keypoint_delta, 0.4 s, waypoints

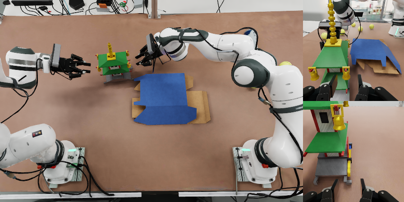R -101 971 636, -83 54 -11, -13 0 99, 45. L -351 840 506, 93 36 7, 8 -2 -100, 42. Camera 1039, -1 94 35, 100 1 0

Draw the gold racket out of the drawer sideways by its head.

R499498500501501494500502502 L496520497505496509497493517
